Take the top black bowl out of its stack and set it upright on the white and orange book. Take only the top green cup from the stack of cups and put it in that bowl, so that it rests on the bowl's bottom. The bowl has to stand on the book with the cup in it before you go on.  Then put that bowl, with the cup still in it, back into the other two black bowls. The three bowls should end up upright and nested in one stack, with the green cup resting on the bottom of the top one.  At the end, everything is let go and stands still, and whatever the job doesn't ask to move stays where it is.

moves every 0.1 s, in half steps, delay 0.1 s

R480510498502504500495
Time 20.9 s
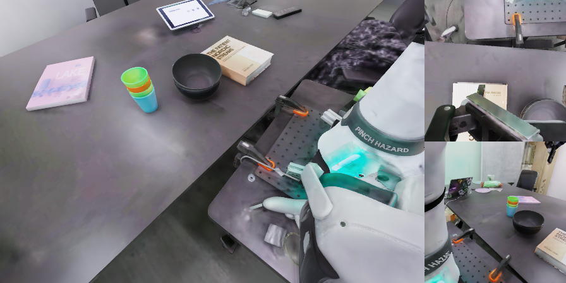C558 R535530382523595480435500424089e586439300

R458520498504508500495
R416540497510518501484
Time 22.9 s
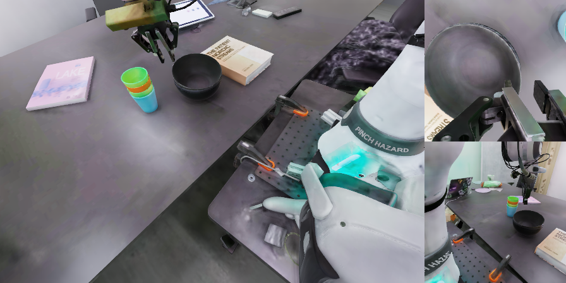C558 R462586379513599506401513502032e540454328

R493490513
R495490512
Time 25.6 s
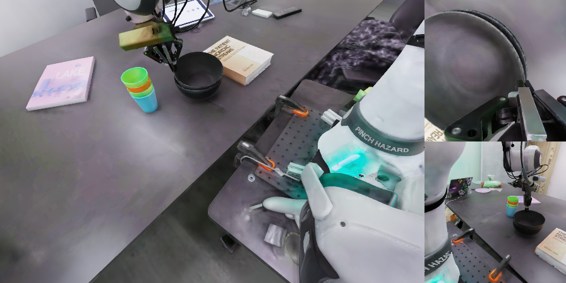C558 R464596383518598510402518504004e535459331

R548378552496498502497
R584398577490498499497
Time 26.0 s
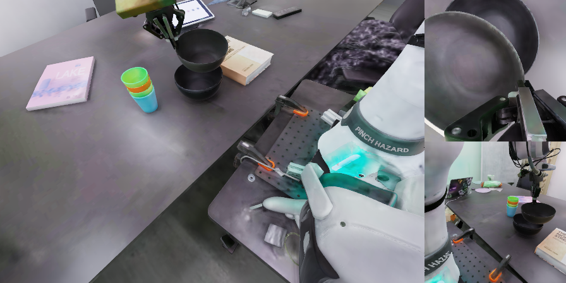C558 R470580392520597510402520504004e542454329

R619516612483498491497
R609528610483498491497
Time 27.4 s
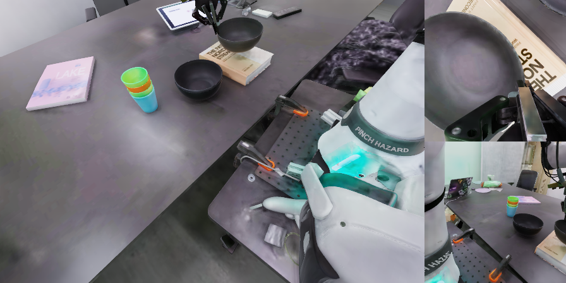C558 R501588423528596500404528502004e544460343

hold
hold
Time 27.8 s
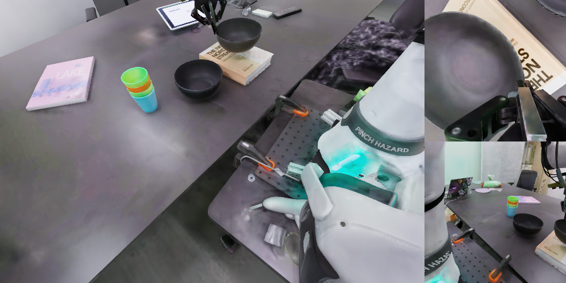C558 R501588423527596500404527502004e544460343

hold
R498520504504500502497
R493538507508500505497
R496552506508500505497
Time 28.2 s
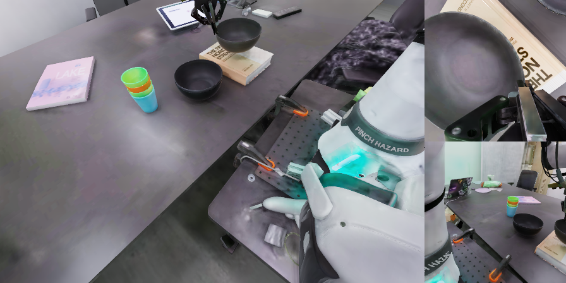C558 R500589424525597502403525502004e544461344

R500560502
R506544495500502496497
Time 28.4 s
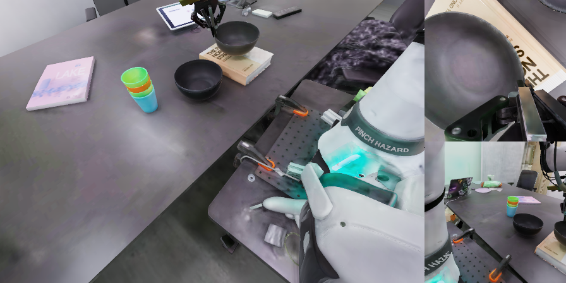C558 R499593424524597503403524501004e544461344

R511526489497504494497
R509510493499504494497
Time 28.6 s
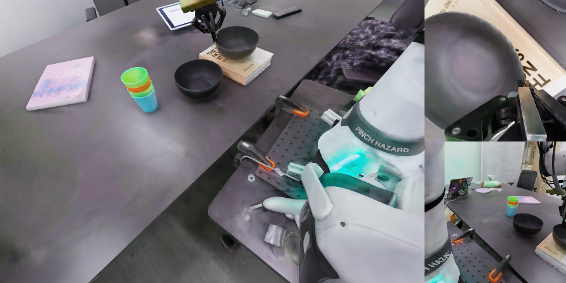C558 R500596424524597502403524501004e543463345

R508504495498504496497
R508504495498504496524
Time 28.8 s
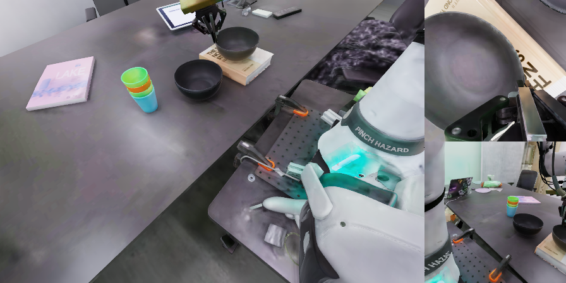C558 R500597424524597502403524501004e543463345

R508504495498504496524
R508502495498504496522
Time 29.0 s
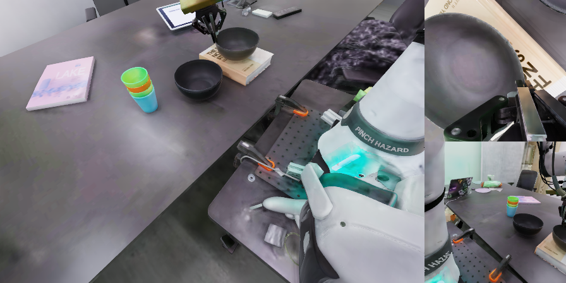C558 R500597424524597502403524501010e543463345

R506502495498504496511
R504502494
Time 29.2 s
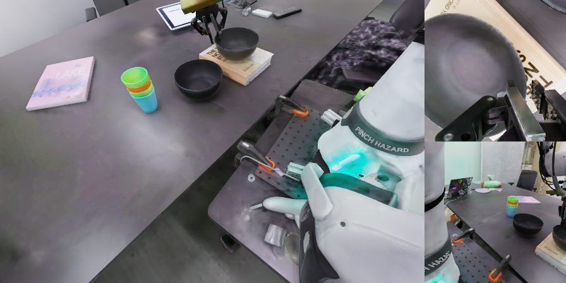C558 R500597423525597501403525501027e543463346

hold
hold
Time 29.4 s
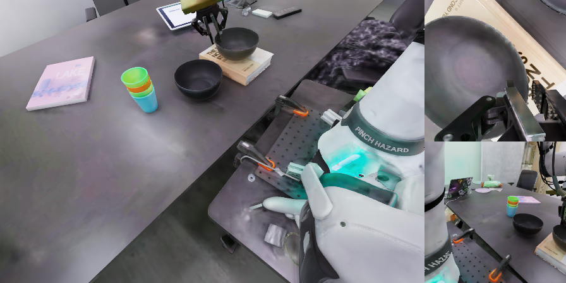C558 R501597423526597501403526502027e543463346

hold
hold
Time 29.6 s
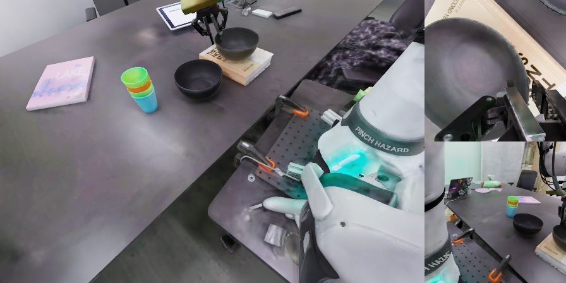C558 R501597423526597500403526502027e543463346

hold
hold
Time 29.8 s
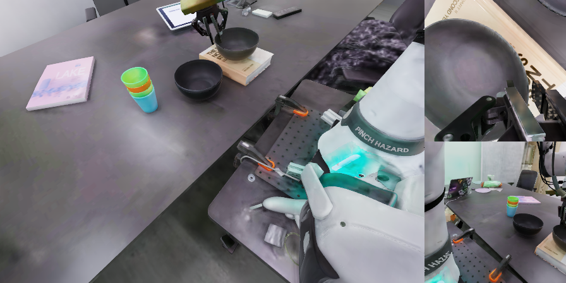C558 R501597423526597500403526502027e543463346

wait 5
R496474496498498496500
R493448491496498496500
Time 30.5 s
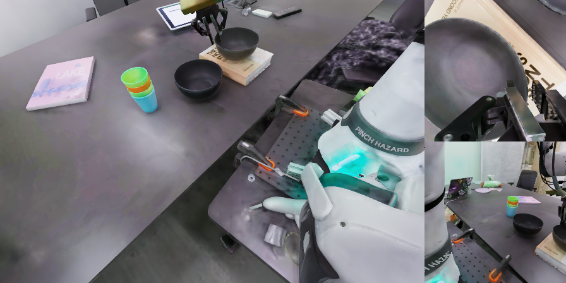C558 R501597423526597500404526502027e542463346

R465406487500498498500
R441372481504498502500
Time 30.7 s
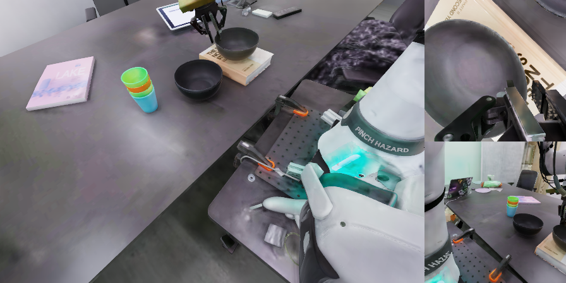C558 R500594422528596499404528502027e542463345

R409386442503500506500
R388414404501500508500
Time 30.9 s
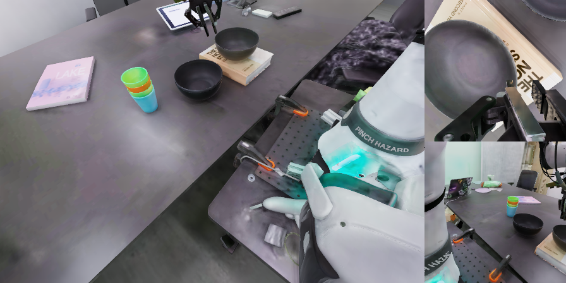C558 R495586422528596501404528502027e543461343

R376452375499500508500
R373478363497502508500
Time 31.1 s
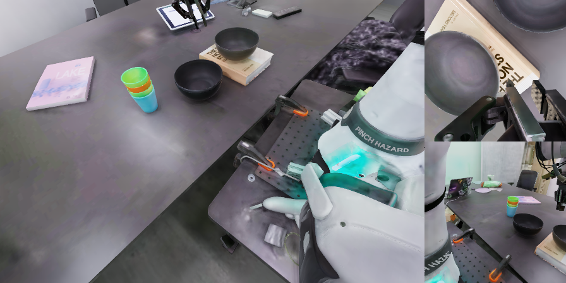C558 R485579415526597502403526502027e542458339

R373488363495502510505
R377490367495504512505
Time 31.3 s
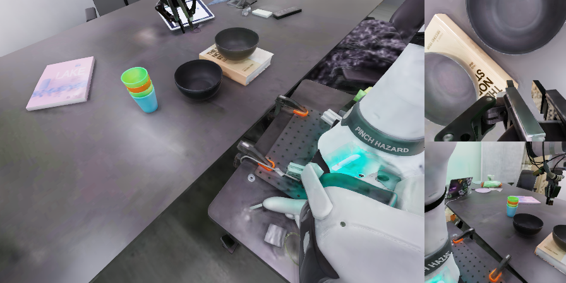C558 R475577405525597502403524501027e540458335

R376486373495504512500
R374484375495504512500
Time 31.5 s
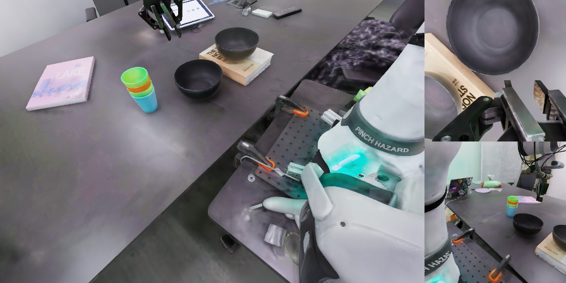C558 R464577394522598502402522501032e538458332

R372486377495502510500
R368490377495502508500
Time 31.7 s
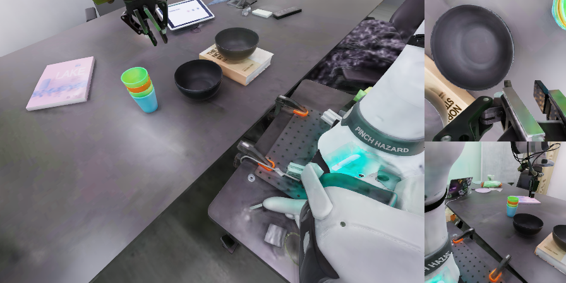C558 R455575384520598502402520501032e536458330

R373496385496504506500
R377502391496504506500
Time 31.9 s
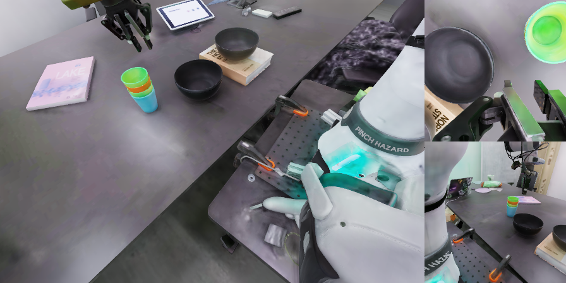C558 R445574375518598502402518501032e533459327

R401514417496504504500
R425524440
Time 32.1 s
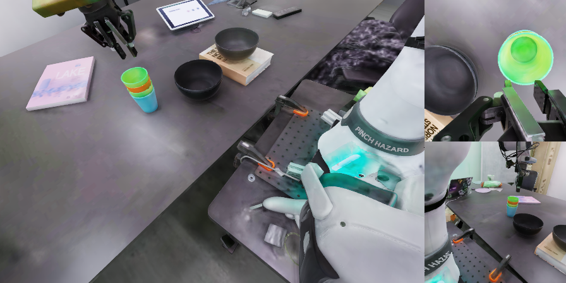C558 R436574366517599502401517501032e529461326

R455522468
R477516488
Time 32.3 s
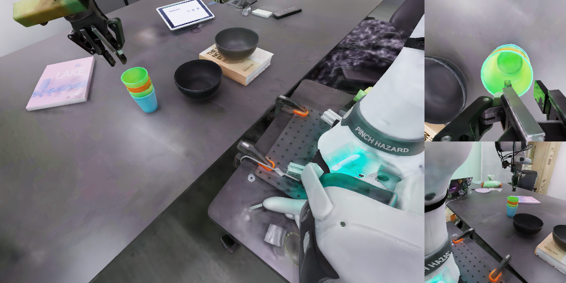C558 R431575361517599502401517501032e526464325

R488506499
R494500499
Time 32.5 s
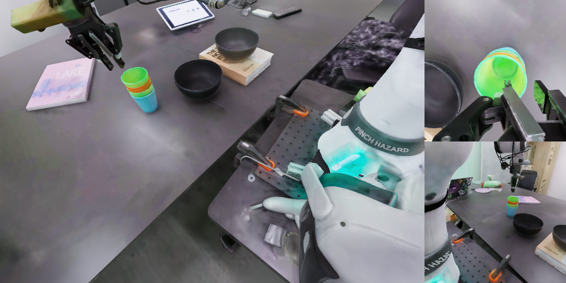C558 R429577360517599502401517501032e524465325

R496498498
R498498498
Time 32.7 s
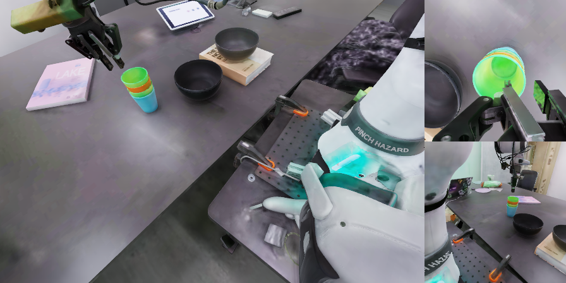C558 R429577360517599502401517502032e524466325

hold
hold
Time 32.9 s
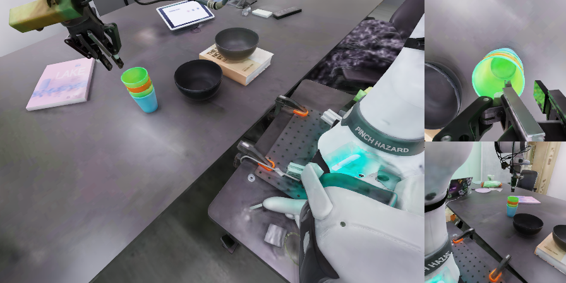C558 R429577360516599501401516502032e524466325

hold
hold
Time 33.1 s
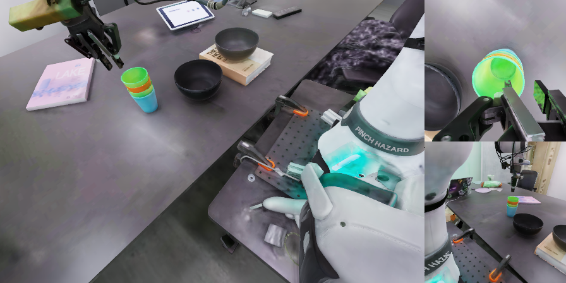C558 R429577360516599500401516503032e524466325

hold
R489524511500498504500
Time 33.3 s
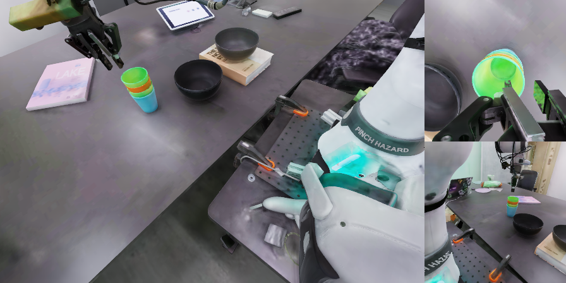C558 R429577360516599500401516503032e524466325

R478548520501496508500
R482568521501498508500
R489582515501498506500
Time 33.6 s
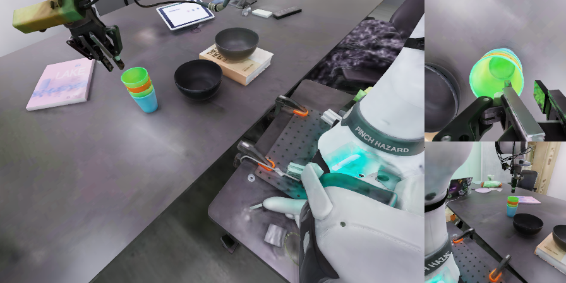C558 R428581362515599500401515503032e523468326

R499562506500498500500
R506536501498498498500
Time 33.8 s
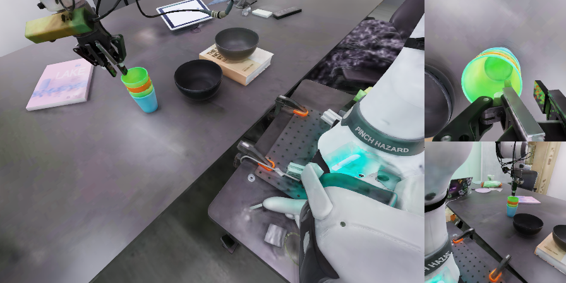C558 R428585362515599499401515503032e522469327

R502510500
R498496502
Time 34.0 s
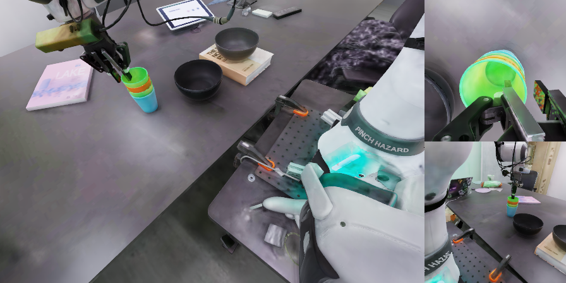C558 R429589362516599499401516503032e520471327

R496492502502496502469
R498494502502498502469
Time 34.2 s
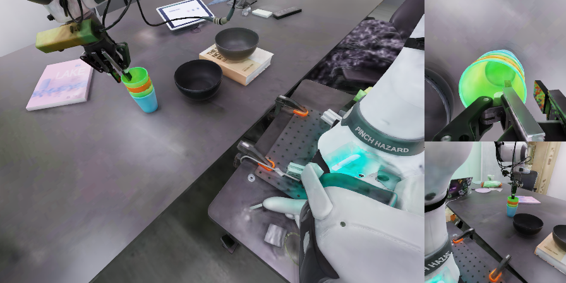C558 R429589362516599499401516503031e520471328

R500496500500498500471
R500496500500498500482
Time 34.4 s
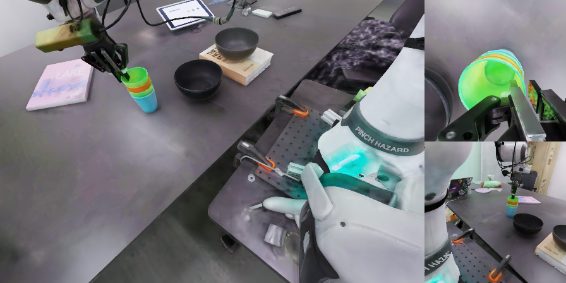C558 R429589362516599499401516503014e520471328

R500496500500498500492
hold
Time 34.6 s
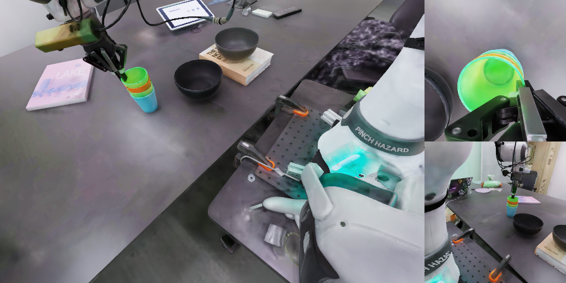C558 R429589362516599499401516503003e520471328

R506472497500498498500
R512446495499500494500
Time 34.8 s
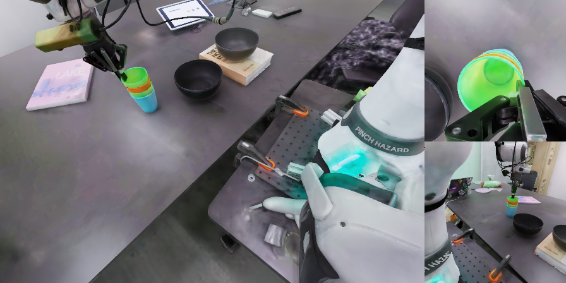C558 R428589362516599499401516502003e520471328

R512406495499500494498
R508374495
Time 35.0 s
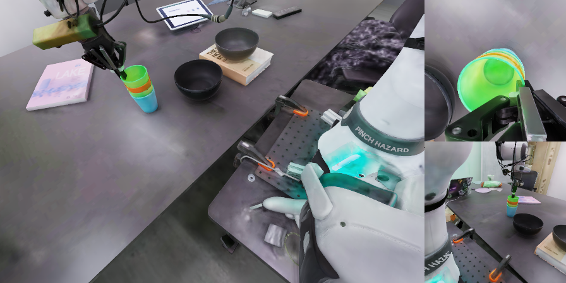C558 R429586362517598499402518502003e521470327

R519356510500500502498
R534352525501500506498
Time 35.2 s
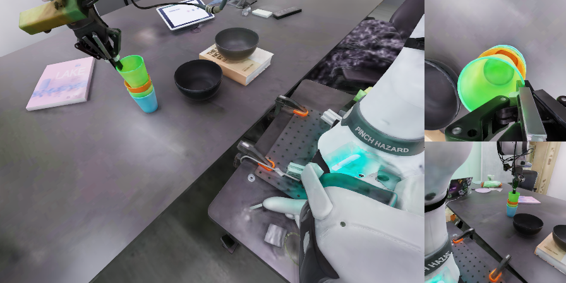C558 R429577363518598499402518502003e523467326

R578400557
R620450580
